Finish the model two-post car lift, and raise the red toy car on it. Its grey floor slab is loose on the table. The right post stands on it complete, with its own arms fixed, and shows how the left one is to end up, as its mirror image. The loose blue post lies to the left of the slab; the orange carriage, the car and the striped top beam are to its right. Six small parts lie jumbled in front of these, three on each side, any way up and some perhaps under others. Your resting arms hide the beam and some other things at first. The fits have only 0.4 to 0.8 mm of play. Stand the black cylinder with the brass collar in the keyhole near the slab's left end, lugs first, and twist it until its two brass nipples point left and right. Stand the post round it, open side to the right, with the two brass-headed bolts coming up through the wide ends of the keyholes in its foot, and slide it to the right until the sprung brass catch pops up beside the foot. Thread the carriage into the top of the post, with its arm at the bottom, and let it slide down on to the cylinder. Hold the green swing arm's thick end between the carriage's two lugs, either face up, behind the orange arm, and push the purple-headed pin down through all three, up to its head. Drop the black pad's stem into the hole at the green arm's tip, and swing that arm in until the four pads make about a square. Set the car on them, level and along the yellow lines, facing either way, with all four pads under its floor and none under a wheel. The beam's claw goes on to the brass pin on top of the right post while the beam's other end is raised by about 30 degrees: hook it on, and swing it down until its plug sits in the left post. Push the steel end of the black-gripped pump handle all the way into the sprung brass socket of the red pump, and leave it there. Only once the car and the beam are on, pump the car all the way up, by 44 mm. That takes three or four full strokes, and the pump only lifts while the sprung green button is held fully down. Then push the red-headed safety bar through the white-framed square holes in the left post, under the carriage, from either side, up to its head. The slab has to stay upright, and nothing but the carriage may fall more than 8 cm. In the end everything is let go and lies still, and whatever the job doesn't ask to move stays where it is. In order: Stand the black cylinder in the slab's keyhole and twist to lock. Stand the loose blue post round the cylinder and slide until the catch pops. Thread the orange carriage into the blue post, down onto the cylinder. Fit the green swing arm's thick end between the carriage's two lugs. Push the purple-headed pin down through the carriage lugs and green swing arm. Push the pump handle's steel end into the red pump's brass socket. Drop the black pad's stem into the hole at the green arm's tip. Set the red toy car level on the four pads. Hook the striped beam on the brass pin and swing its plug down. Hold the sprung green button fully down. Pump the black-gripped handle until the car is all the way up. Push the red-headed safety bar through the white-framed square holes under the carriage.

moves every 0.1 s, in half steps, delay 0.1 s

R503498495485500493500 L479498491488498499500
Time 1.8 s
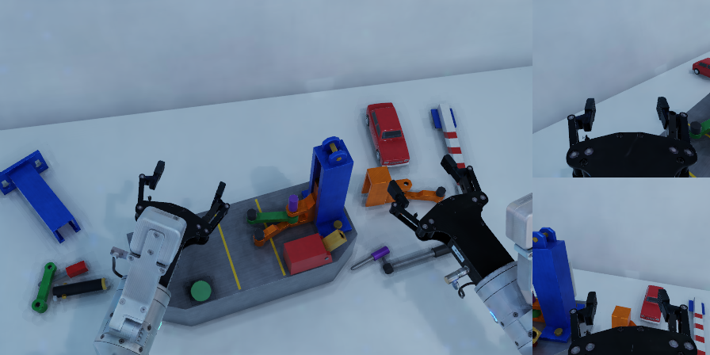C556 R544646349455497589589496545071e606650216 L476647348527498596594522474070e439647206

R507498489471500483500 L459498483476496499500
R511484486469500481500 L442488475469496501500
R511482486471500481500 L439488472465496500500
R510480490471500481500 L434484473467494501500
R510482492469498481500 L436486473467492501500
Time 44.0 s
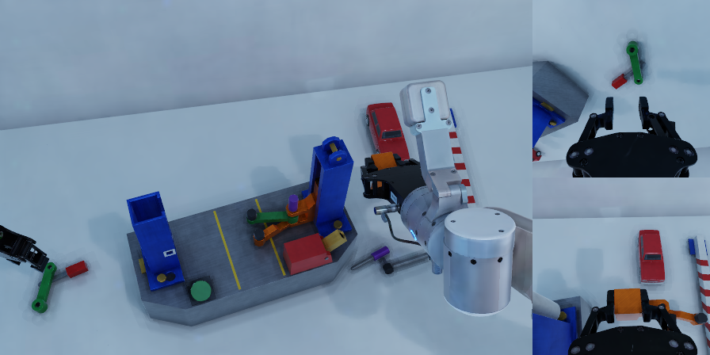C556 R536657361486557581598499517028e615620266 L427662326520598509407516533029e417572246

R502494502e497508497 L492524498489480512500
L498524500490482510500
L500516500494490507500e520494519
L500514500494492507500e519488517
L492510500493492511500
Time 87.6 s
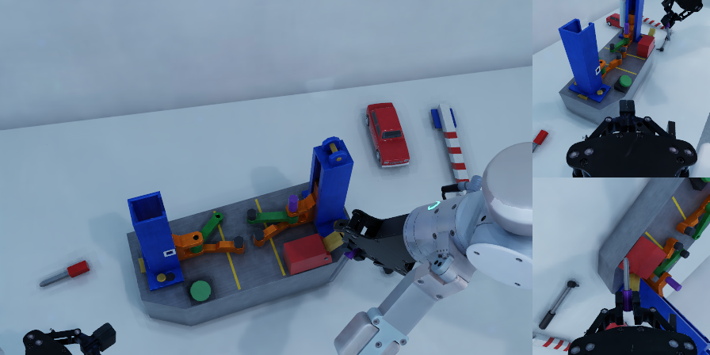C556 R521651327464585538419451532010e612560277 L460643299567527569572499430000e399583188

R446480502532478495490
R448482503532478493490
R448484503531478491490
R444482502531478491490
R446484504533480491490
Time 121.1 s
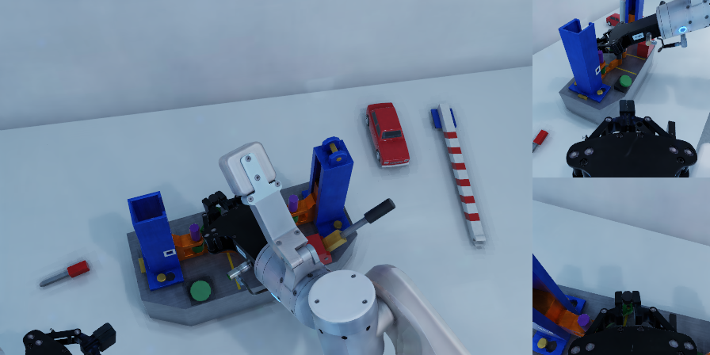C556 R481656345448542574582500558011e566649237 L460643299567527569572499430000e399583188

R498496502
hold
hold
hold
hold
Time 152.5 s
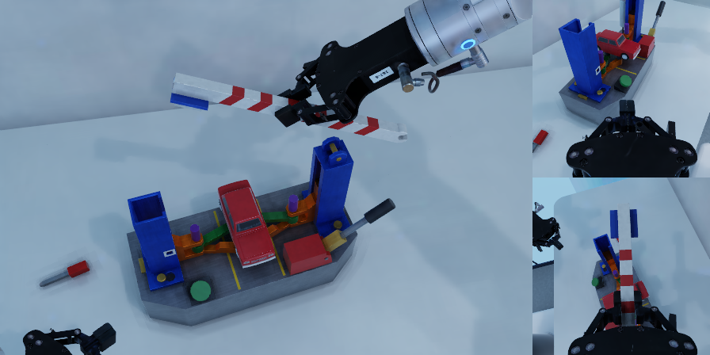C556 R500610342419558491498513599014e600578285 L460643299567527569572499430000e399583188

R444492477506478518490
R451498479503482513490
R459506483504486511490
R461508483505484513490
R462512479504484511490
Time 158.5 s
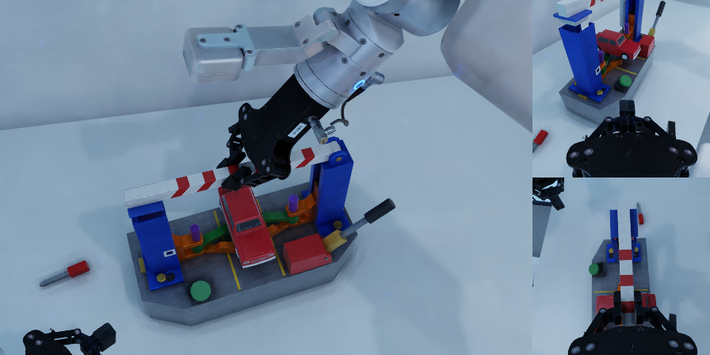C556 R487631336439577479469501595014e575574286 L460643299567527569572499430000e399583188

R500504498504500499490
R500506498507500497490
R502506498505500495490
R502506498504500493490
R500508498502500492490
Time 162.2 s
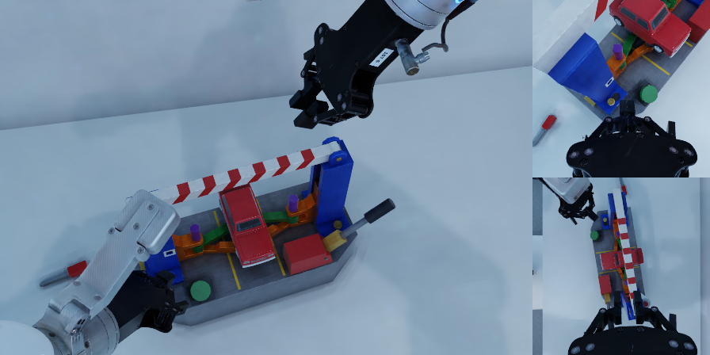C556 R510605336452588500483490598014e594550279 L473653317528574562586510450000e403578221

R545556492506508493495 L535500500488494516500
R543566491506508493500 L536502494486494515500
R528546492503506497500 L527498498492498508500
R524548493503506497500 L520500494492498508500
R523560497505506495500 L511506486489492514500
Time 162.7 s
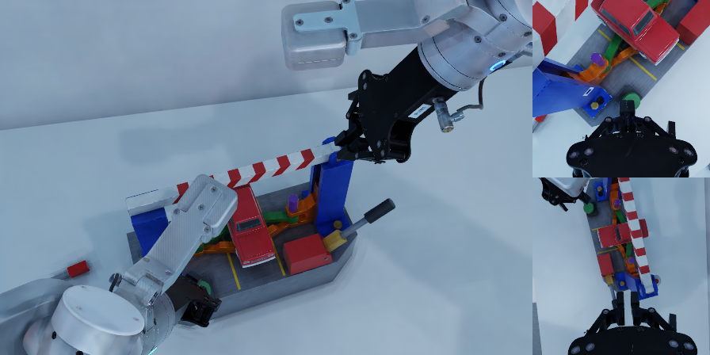C556 R517616335456590507488486598008e604552277 L478654317517581556587514453000e408575233

R530576494503508495500 L520506484488492516500
R522552495501506496500 L516502491492496510500
R517550496501506496492 L509508504492498510500
R515554499505506495492 L502514511489494512500
R517560496503506495500 L506514512490494510500
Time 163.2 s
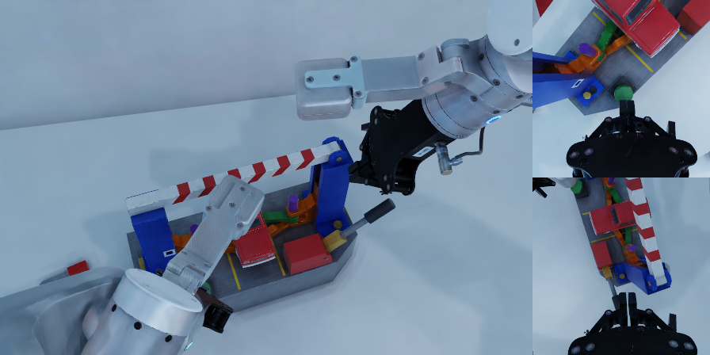C556 R522629336460591514493482598001e609556277 L480656314504588548589519458000e414573242

R515548495 L506512510492496508500
R513534497500502498500 L503510507494498507500
R508528500500504498500 L502506502
R506526499
R505524497500502498500
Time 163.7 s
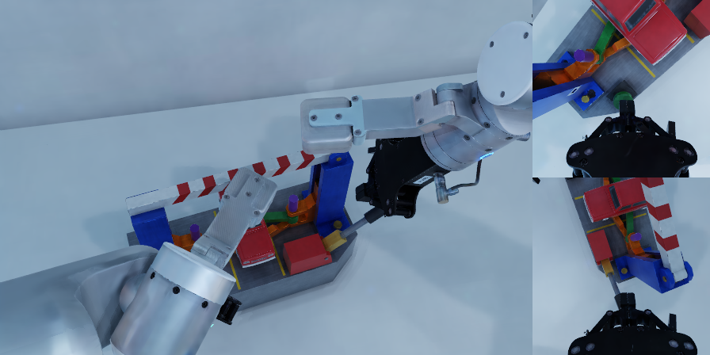C556 R525639336463591517496480598000e611560277 L481658316498590543589522459000e419572248

R505520497
R505518497e508516502
R506518499502502498500e508518502 Le498512500
R502518498 Le498512500
R500512498
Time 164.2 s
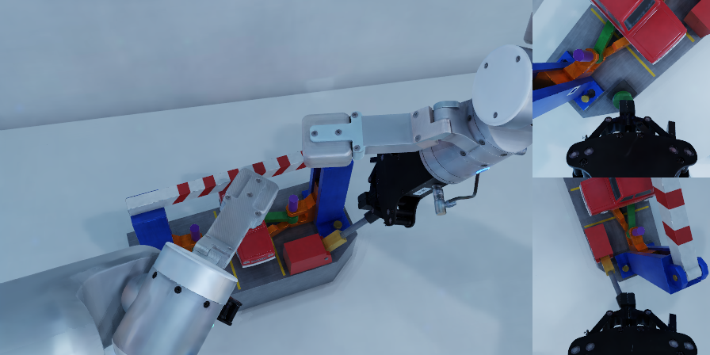C556 R526644336465592519497479598000e612562278 L481659316498590543588522459000e419573248

R500506498
hold
hold
hold
hold
hold
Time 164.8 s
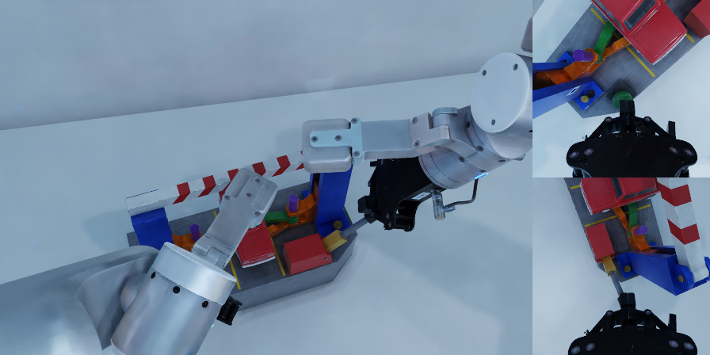C556 R526644335464592519497479598000e612563278 L481658316498590543589522459000e418574248

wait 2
L499508506
L498516510
L499516504
L502516502
L501516504
L501518504
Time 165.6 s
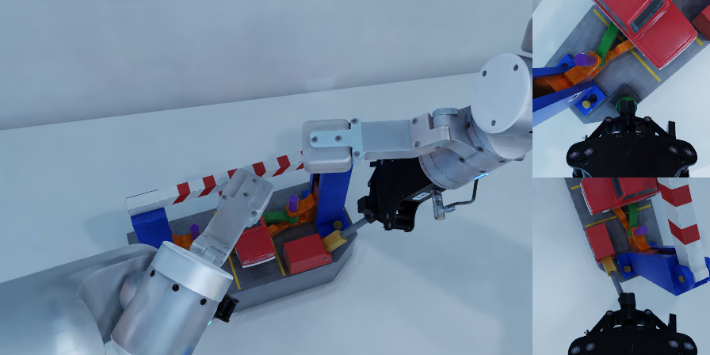C556 R526644335464592519497479598000e612563278 L480661318498590543589522459000e419575248

L502512500
L502512500
L502516502
L502514502
L502508500
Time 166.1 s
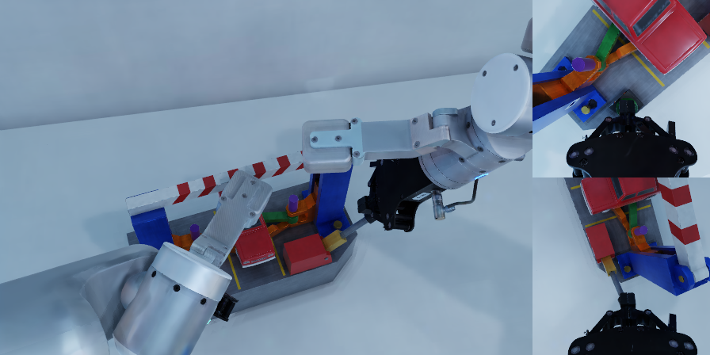C556 R526644335464592519497479598000e612563278 L480663319498590544588522459000e419576249

L500508498
L500508498
L500508498
L500508498
L500508498
L500508498
L500508498
L500508498
L500508498
L500508498
L500508498
L500508498
R511512505 L500508498
R523522509 L500508498
R530536511 L500508498
R530540511 L500508498
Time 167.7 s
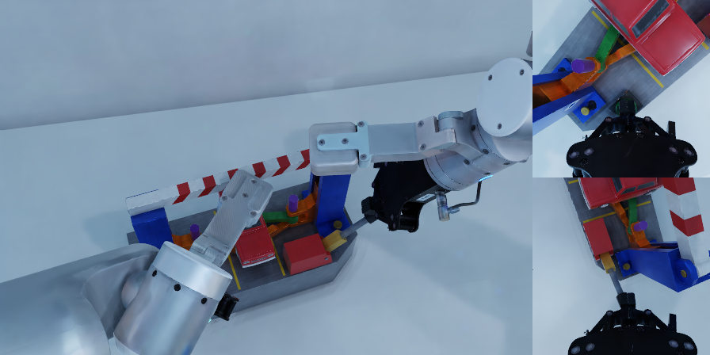C556 R529647337463591519497478598000e613564278 L480663319498590544588522459000e419576249

R529548509 L500508498
R533556507 L500508498
R528550504 L500508498
R520542500 L500508498
R516538500 L500508498
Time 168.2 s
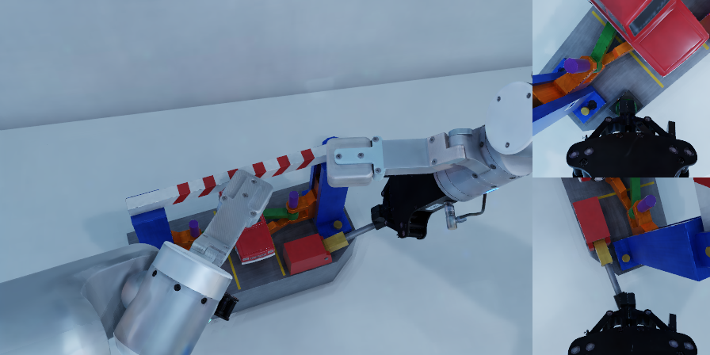C556 R532655339463591520497478597000e614568278 L480663319498590544588522459000e419576249

R515540499 L500508498
R511530496 L500508498
R509518496 L500508498
R505492495 L500508498
R501472494 L500508498
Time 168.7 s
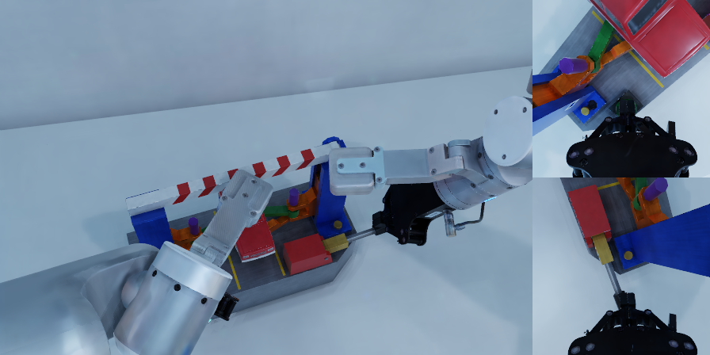C556 R533659339463591519497478598000e614569278 L480663319498590544588522459000e419576249

R489450493 L500508498
R477438495 L500508498
R467442491e492488500 L500508498
R461450489e489492504 L500508498
R485484495 L500508498
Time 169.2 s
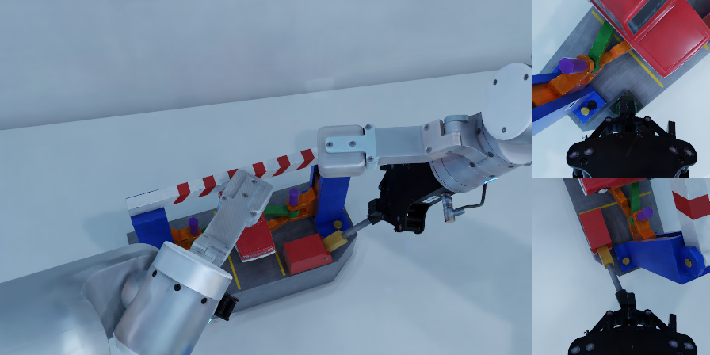C556 R528646336465591519498478598000e614566278 L480663319498590544588522459000e419576249

R512514503 L500508498
R527534508 L500508498
R529542507 L500508498
R529546507 L500508498
R532554505 L500508498
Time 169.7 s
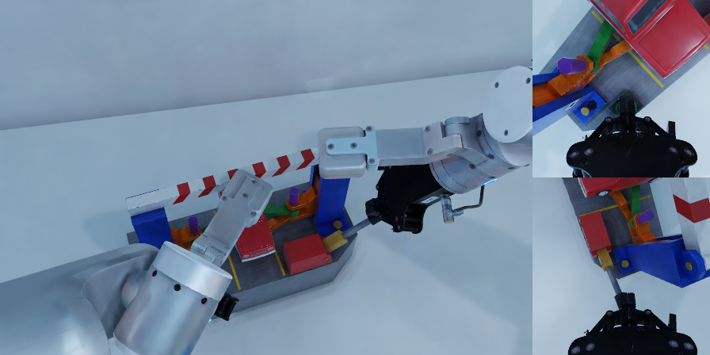C556 R530651338463591519497478597000e615568278 L480663319498590544588522459000e419576249

R524548503 L500508498
R518542500 L500508498
R515538499 L500508498
R513538499 L500508498
R511528498 L500508498
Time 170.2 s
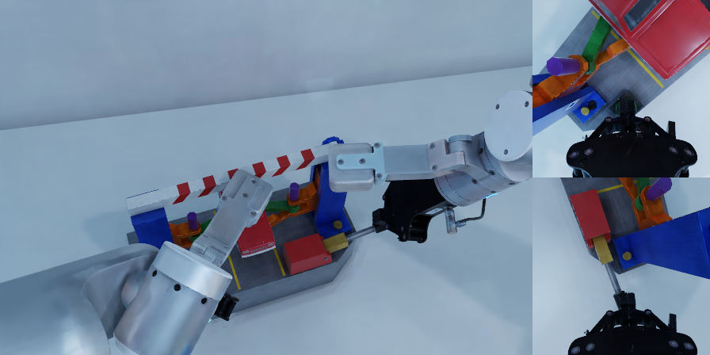C556 R533658339463591520497478597000e615570278 L480663319498590544588522459000e419576249

R509518496 L500508498
R503492495 L500508498
R499470494 L500508498
R487450493 L500508498
R477438495 L500508498
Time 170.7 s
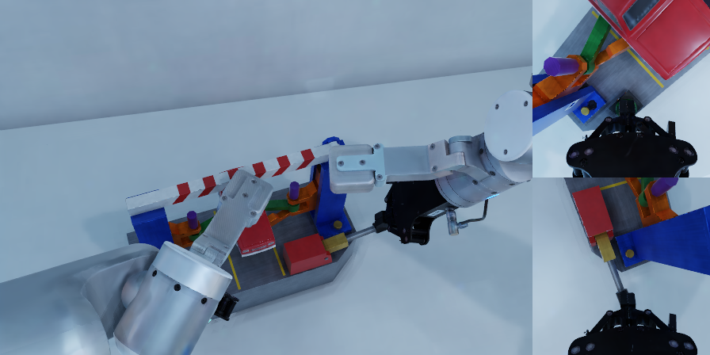C556 R533654338464592519498479598000e615570278 L480663319498590544588522459000e419576249

R467442491e491488502 L500508498
R463450490e489492504 L500508498
R485486495 L500508498
R512514503 L500508498
R527534508 L500508498
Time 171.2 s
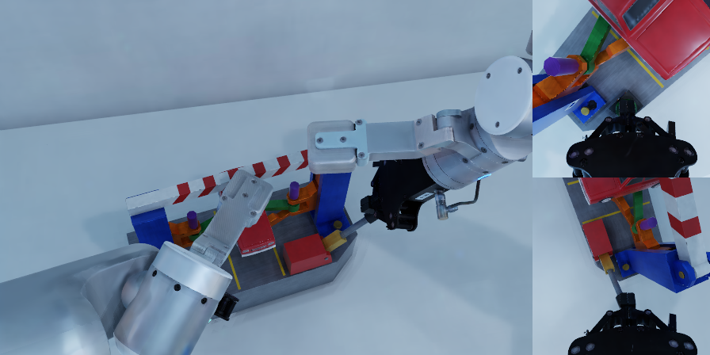C556 R528646336464591519497478598000e614567278 L480663319498590544588522459000e419576249

R529542509 L500508498
R527546506 L500508498
R532554505 L500508498
R524548503 L500508498
R518542500 L500508498
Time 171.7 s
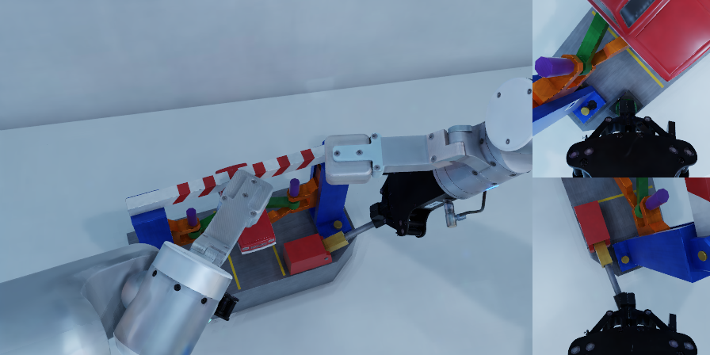C556 R532654338463591520497478597000e616571278 L480663319498590544588522459000e419576249

R515538499 L500508498
R513538499 L500508498
R511528496 L500508498
R509518496 L500508498
R505496495 L500508498
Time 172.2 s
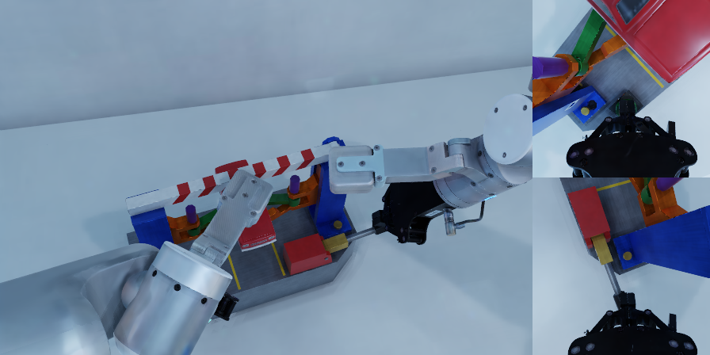C556 R533658339463591520497478597000e616573278 L480663319498590544588522459000e419576249

R501474494 L500508498
R492454492 L500508498
R477440493 L500508498
R467442491 L500508498
R461450489e487490505 L500508498
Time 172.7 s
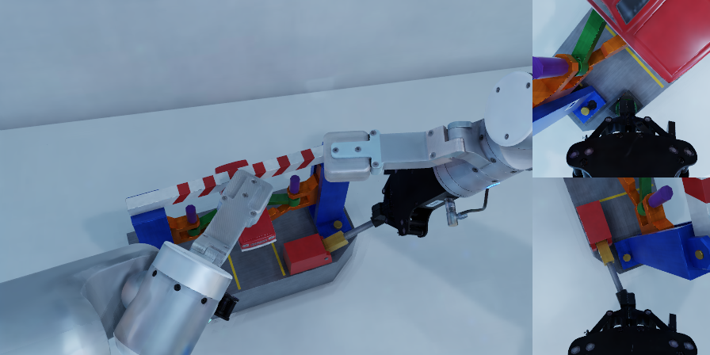C556 R531650337464592519498479598000e615569278 L480663319498590544588522459000e419576249

R475472492e491500504 L500508498
R489490495 L500508498
R501502496 L500508498
L500508498
L500508498
